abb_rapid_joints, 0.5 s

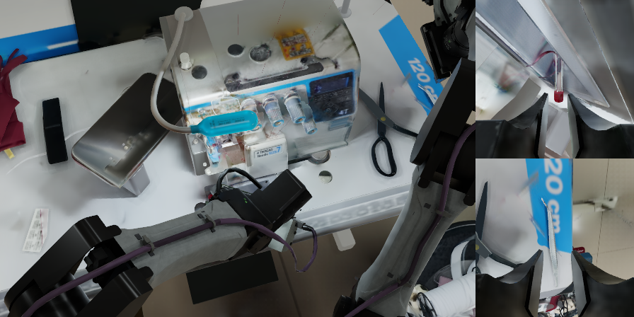R joints -40 129 113 -48 -5 -38, 394 -593 99, 39 -22 -89, -6 -97 22, 32. L joints -65 130 88 -31 -32 62, 296 -111 17, 59 1 -81, -68 54 -49, 22. Camera -28 -64 779, 45 -13 -88, -27 -96 0
T_ROB_R: MoveAbsJ [-40.0,128.8,113.4,-48.4,-4.8,-38.4], vmax, fine, tool0;
T_ROB_R: g_MoveTo 32.4;
T_ROB_L: MoveAbsJ [-65.2,129.9,87.6,-31.2,-32.2,62.0], vmax, fine, tool0;
T_ROB_L: g_MoveTo 21.7;

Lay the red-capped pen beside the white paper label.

T_ROB_R: g_MoveTo 33.4;
T_ROB_L: MoveAbsJ [-65.2,129.7,87.0,-30.9,-32.0,62.3], vmax, fine, tool0;
T_ROB_L: g_MoveTo 0.0;
